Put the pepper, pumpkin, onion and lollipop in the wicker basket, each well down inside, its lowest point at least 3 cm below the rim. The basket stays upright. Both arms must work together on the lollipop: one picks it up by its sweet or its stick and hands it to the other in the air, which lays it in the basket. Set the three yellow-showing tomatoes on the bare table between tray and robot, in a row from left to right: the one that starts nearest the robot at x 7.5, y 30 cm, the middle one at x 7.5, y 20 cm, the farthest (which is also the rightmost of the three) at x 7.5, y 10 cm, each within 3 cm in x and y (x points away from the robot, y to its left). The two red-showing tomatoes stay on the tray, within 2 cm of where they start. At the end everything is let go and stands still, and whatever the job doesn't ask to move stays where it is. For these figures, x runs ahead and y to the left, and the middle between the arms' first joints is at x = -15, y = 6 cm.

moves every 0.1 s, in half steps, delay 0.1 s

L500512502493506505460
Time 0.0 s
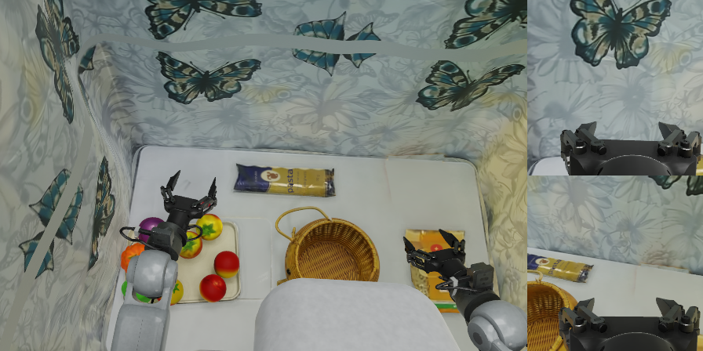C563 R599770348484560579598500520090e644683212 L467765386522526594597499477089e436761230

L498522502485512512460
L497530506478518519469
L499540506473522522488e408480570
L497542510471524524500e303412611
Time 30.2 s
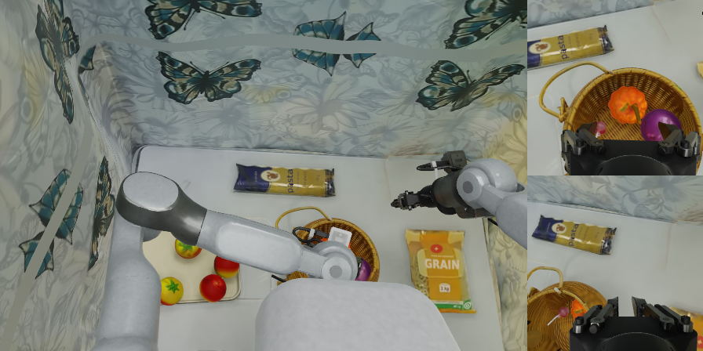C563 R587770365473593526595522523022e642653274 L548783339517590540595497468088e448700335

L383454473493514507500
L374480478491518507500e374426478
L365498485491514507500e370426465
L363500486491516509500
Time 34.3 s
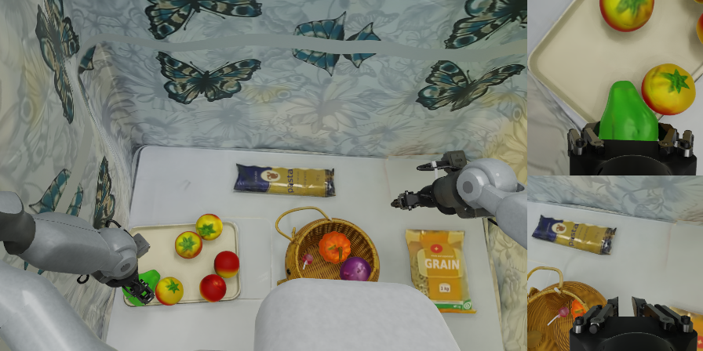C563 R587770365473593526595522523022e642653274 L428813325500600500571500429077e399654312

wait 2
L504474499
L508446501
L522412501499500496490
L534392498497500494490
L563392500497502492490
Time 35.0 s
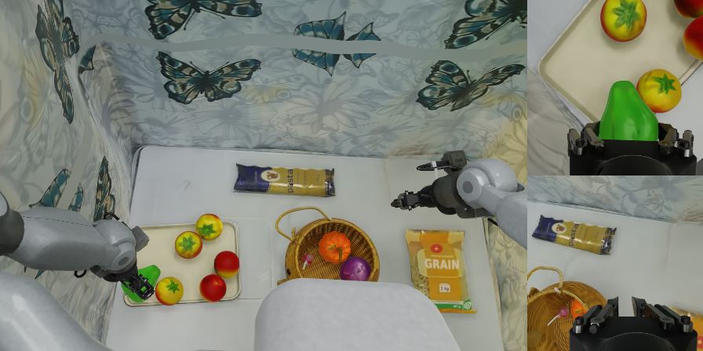C563 R587770365473593526595522523022e642653274 L431800325501600500571499429077e399646308

L587402503499502492490
L613428503499504492490e569438517
L626450504497506492490e590450543
L629464501497506492490
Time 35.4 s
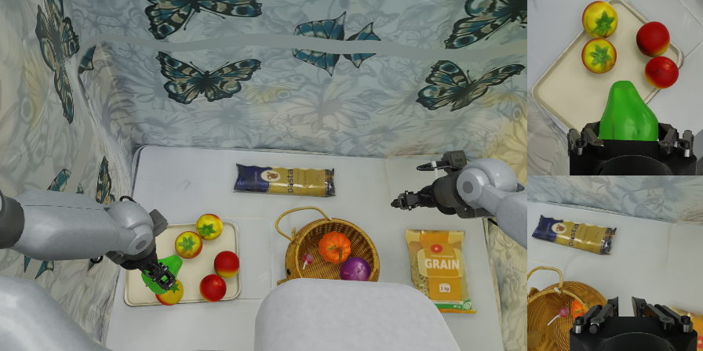C563 R587770365473593526595522523022e642653274 L450783326507600498570494429077e407632305

L629472501497504490490
L633474501495504491490e588480541
L634474505495504491490e600478539
L630474507497504492490
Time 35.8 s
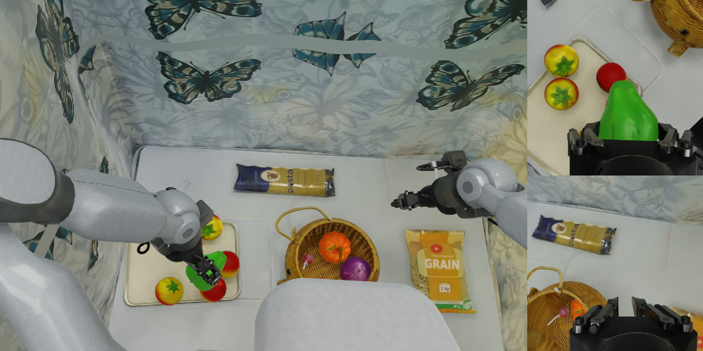C563 R587770365473593526595522523022e642653274 L477777327514599494568487428077e423628314

L630476507499504492490
L632480507499504492490
L634482507497504492490
L636488506497504492490
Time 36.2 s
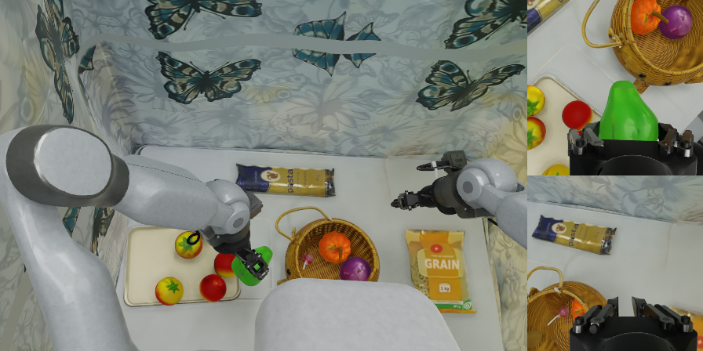C563 R587770365473593526595522523022e642653274 L503772328519598492566481427077e439628320

L636492508499502492490e548548540
L634500507497502492490e538566547
L640504504495502491490
L622532504497502494490
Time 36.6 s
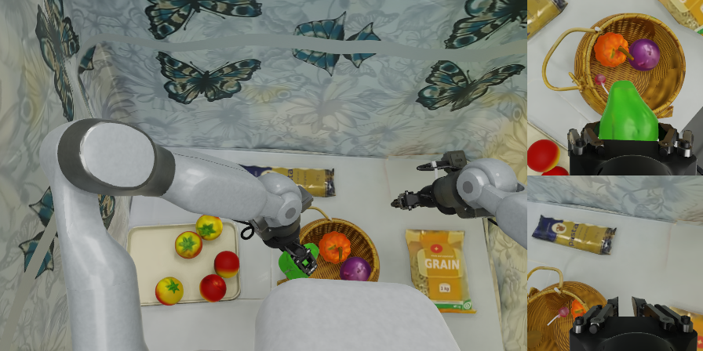C563 R587770365473593526595522523022e642653274 L530771329524597490564476427077e450637328

L600558505499502496490e542606547
L557586501e505632550
L533598494
L513604494
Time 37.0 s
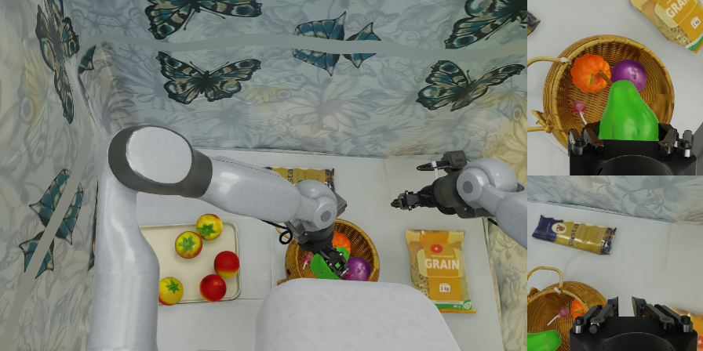C563 R587770365473593526595522523022e642653274 L547784330526596489562475426077e458656336

L505606495e498612516
L499594494e485610512
L501580496
L503558504
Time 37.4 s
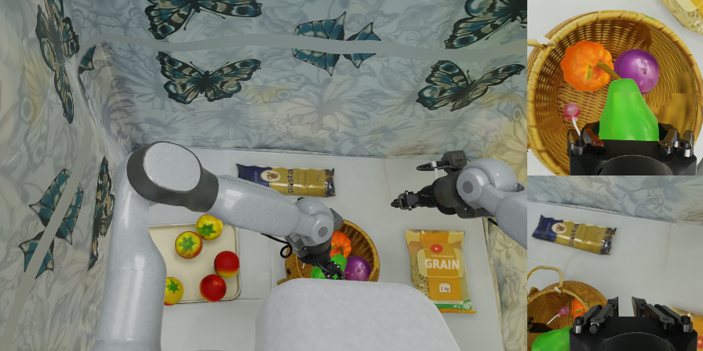C563 R587770365473593526595522523022e642653274 L548803329526596488562474426078e459676339

L503548504e496552499
L502528498e492536499
L503508494
L504498499
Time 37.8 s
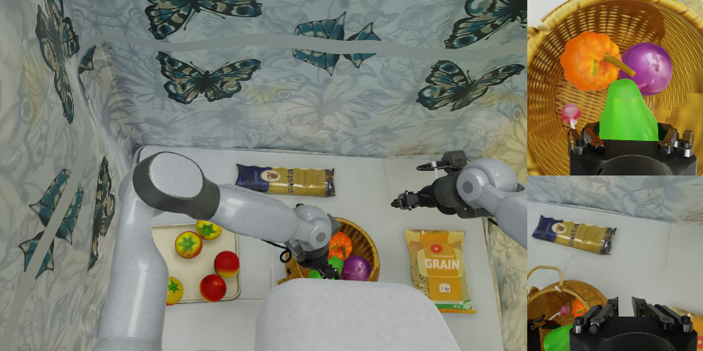C563 R587770365473593526595522523022e642653274 L548811329526596489563474426077e459685338

hold
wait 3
L502498498500500498514
L502498498500500498513
L498474498500500500511
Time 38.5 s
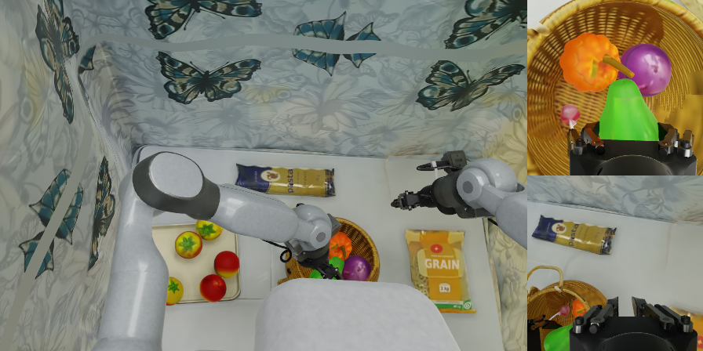C563 R587770365473593526595522523022e642653274 L548811329527596489562474426082e459684339

L498450500
L501416504e466460500
L498398500e460450499
L496382499
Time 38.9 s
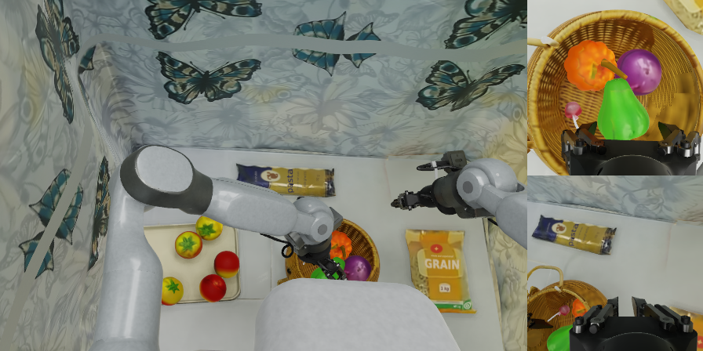C563 R587770365473593526595522523022e642653274 L548799330526596488563474427088e455677338

L490376499
L449402499502498502500
L413428495503494506500
L383470487503492510500
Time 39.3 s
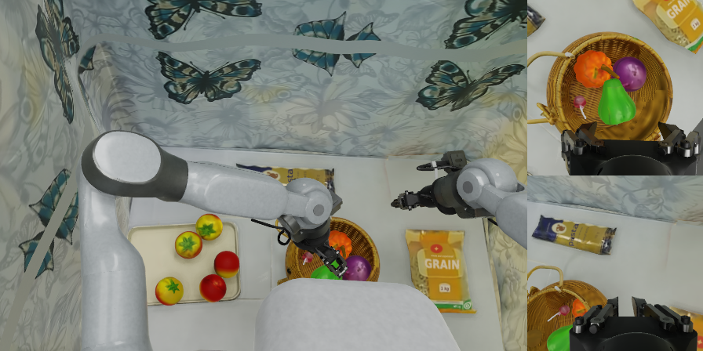C563 R587770365473593526595522523022e642653274 L541777330526596490564475428088e444663336

L375494486503494510500
L369510483501494510500
L371512487501492510500e422464462
L373520484502492512500e434464460
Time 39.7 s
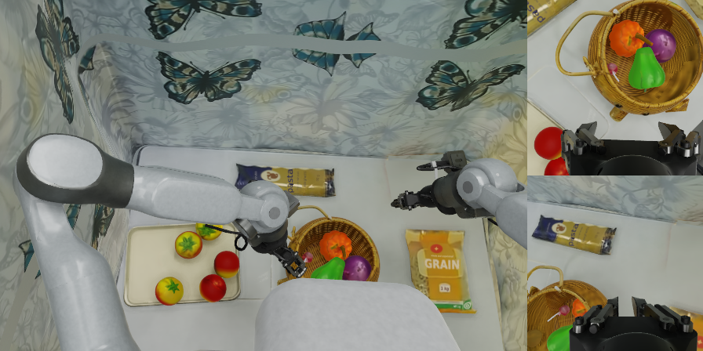C563 R587770365473593526595522523022e642653274 L516775329520598493570481431088e426656330

L371524487502490512500
L373532484502490512500
L375534486502490512500e442484457
L379538484501490510500e450480460
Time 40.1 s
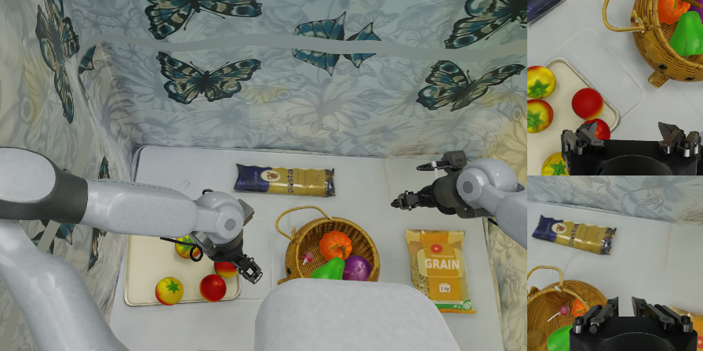C563 R587770365473593526595522523022e642653274 L491781327512599496575488435088e412653321

L375540488503490510500
L377542484502490512500
L381542483499488510500e459496461
L393540486501490508500e474490469
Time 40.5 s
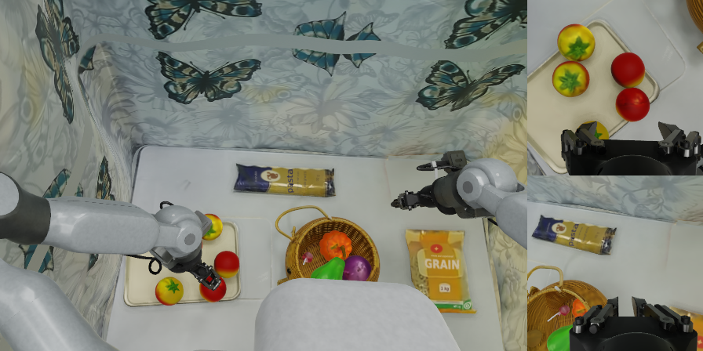C563 R587770365473593526595522523022e642653274 L466789326505600499580495441088e401652313

L400538489501492508500
L426532491501494506500
L445526495501496504500e506488499
L473514495e517482508
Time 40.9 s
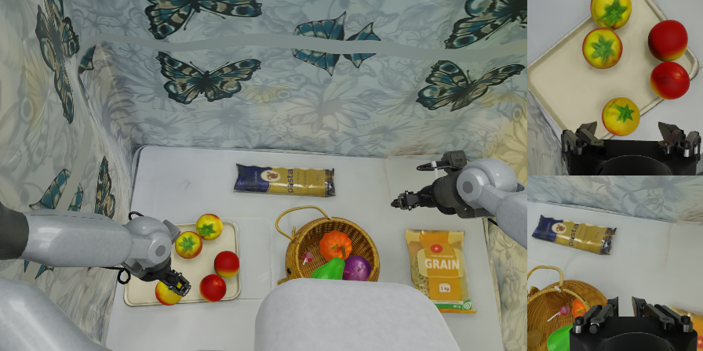C563 R587770365473593526595522523022e642653274 L449796324501600500583499444088e396651308

L486504498
hold
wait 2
L500520500
L500540500
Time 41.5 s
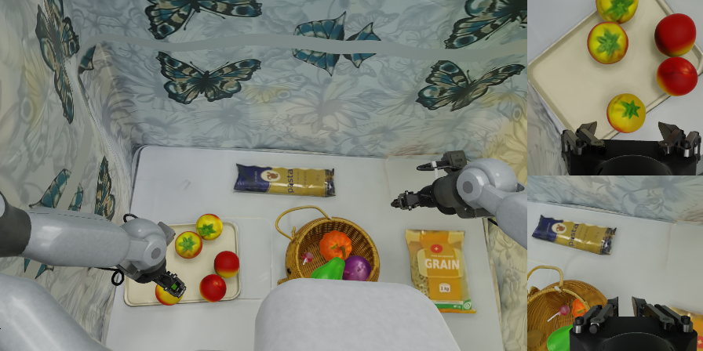C563 R587770365473593526595522523022e642653274 L447797324500600501583500444088e398650309

L500554498e534528542
L500558500e536530546
L496556497
L495552495
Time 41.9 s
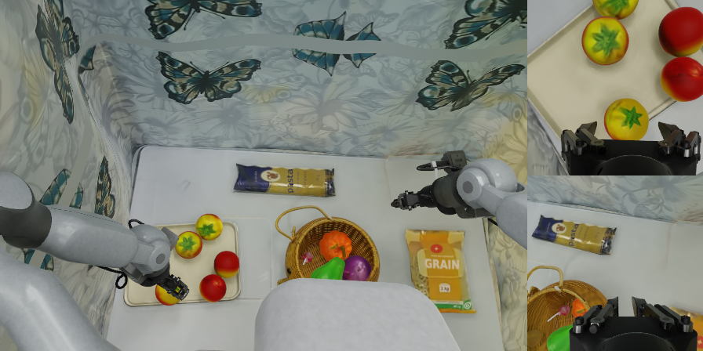C563 R587770365473593526595522523022e642653274 L447807324500600501583500445088e403655316

L500542500
L500534500
L502520500500500500460
L502508500498500500460
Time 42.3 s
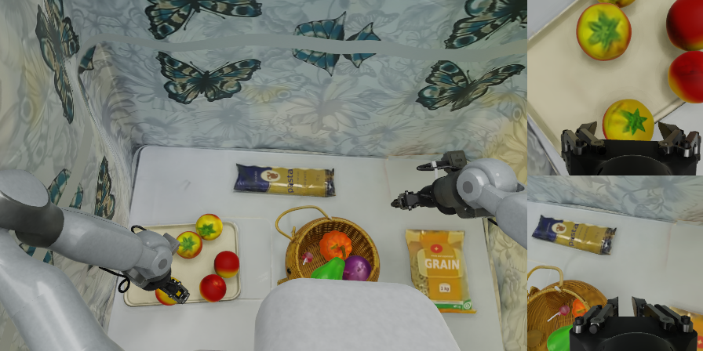C563 R587770365473593526595522523022e642653274 L446815324500600500583500445084e405661319

L502502502500500500460
L500500502500500500460
L502500500500500500460
L502502500500500500460
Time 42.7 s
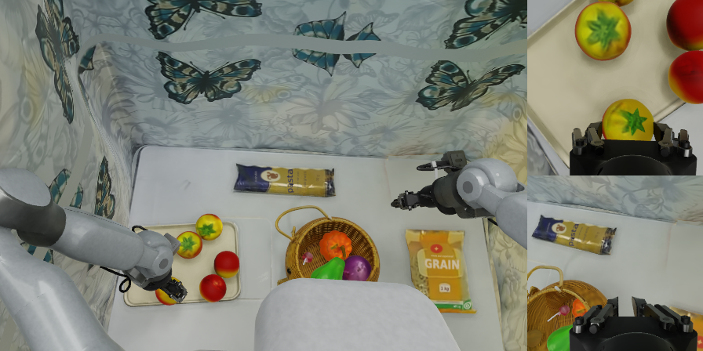C563 R587770365473593526595522523022e642653274 L447815324500600500583500445069e405661320

L502478498
L502456498
L514448470
L526454438
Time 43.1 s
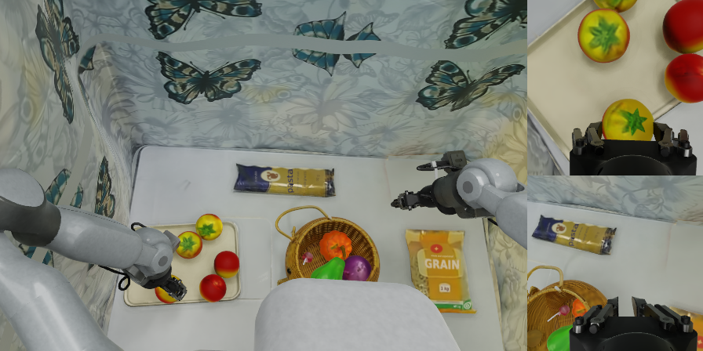C563 R587770365473593526595522523022e642653274 L447810324500600501583501445069e405658318

L537482414
L539508412
L526532436
L514544466
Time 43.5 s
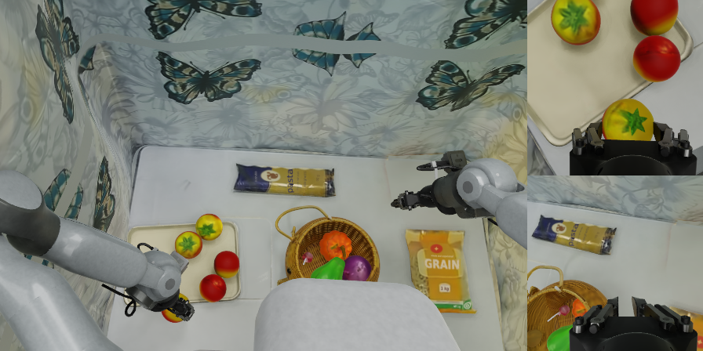C563 R587770365473593526595522523022e642653274 L453808310500600501583501445069e404659318

L503540494
L500530498e499532506
L500516502e494518499
L500506500
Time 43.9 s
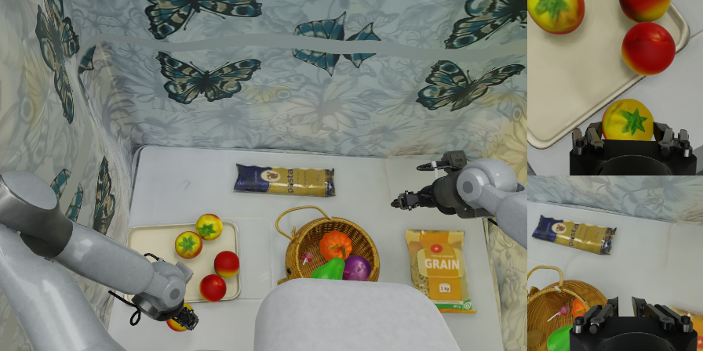C563 R587770365473593526595522523022e642653274 L454815307500600500583500444069e406666321

hold
hold
hold
L498500498500500500522
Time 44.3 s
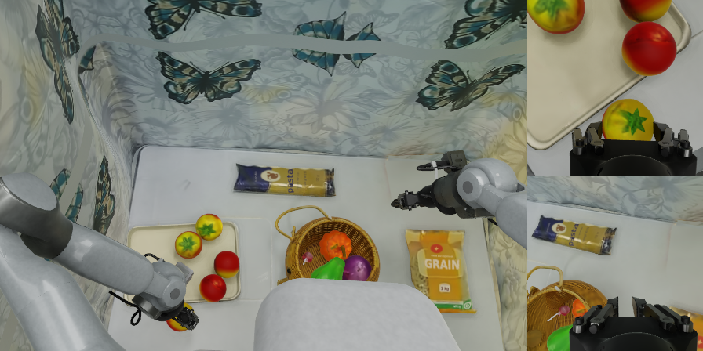C563 R587770365473593526595522523022e642653274 L455815308500600500583500445069e406666321

L500500500500500500522
L500476498500500500519
L500454498500500500506
L500424502
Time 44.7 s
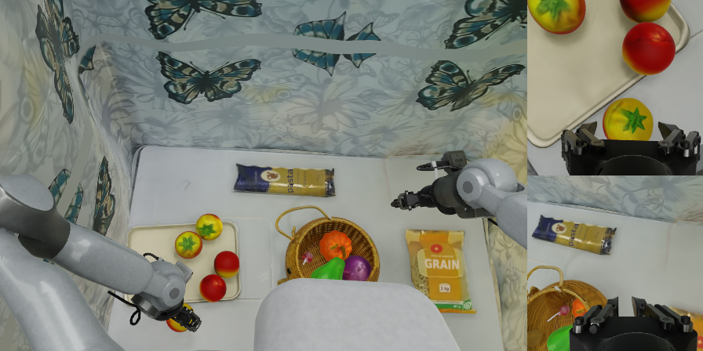C563 R587770365473593526595522523022e642653274 L454812308500600500583500445088e404664319

L500406502
L505416542e478430456
L506432576e498440472
L509460614
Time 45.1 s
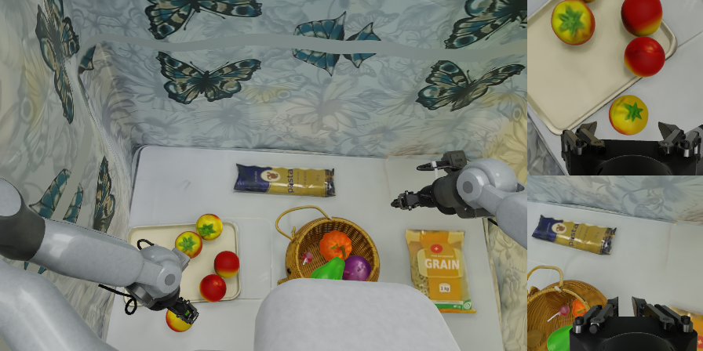C563 R587770365473593526595522523022e642653274 L455796311500600498583499444088e401652313

L507480628
L505494630
L507500628e566484542
L505510612e572488545
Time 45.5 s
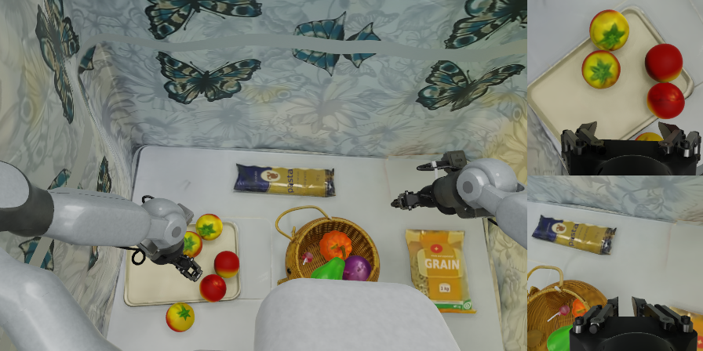C563 R587770365473593526595522523022e642653274 L457793335501600499583499444088e407647316

L497518603
L493522571
L501518554e552502527
L502510528e543492519
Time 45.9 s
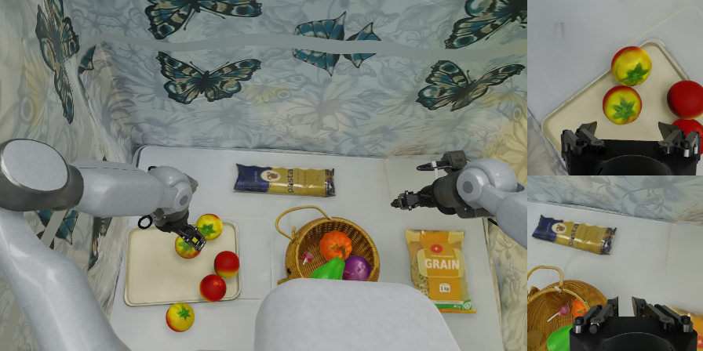C563 R587770365473593526595522523022e642653274 L458796352500600500583500445088e417647323

L493504511
L494500501
hold
hold
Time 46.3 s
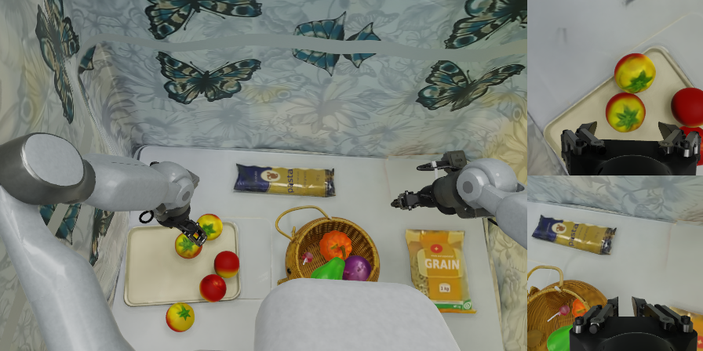C563 R587770365473593526595522523022e642653274 L457797354500600500583500444088e422647325

L498520500
L498540502
L498556500e536530528
L500558502e544530529
L494552503
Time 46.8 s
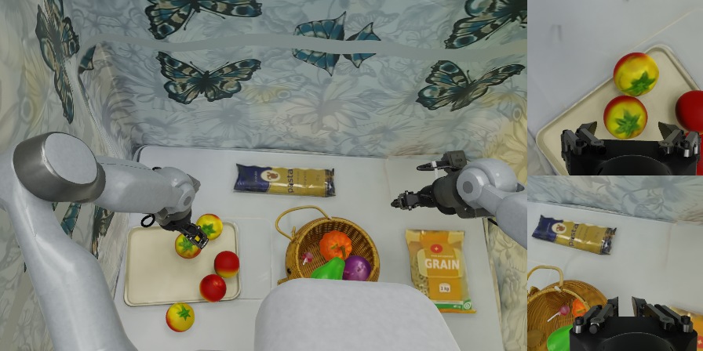C563 R587770365473593526595522523022e642653274 L458805355501600500583500445088e425652328

L494550501
L498542500
L500534500e524522513
L502518502500500500460e523508509
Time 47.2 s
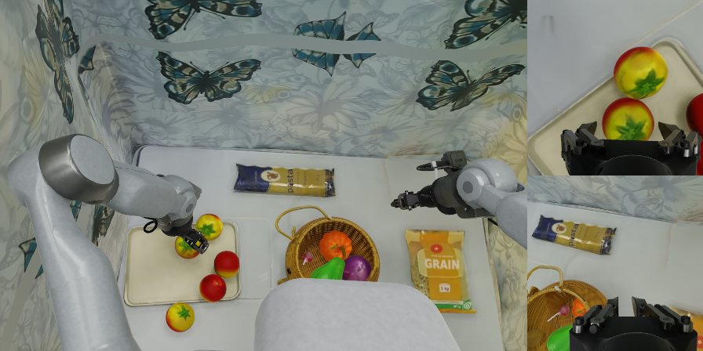C563 R587770365473593526595522523022e642653274 L457814355500600500583500445088e429658332

L498506500500500500460
L496502501500500500460
L498502500500500500460
L498502500500500500460
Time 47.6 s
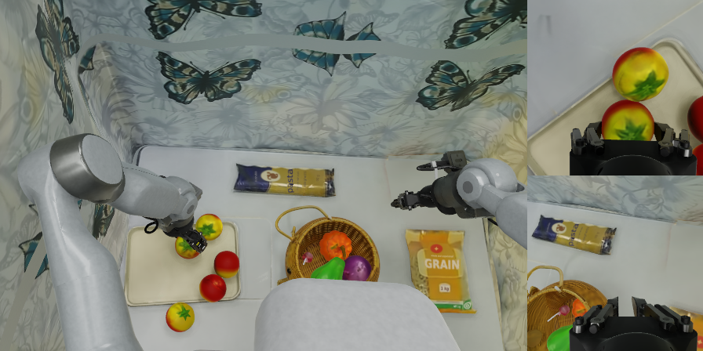C563 R587770365473593526595522523022e642653274 L458815355500600500583500445071e431659333

L498502500500500500460
L498474500
L498446500
L508410485
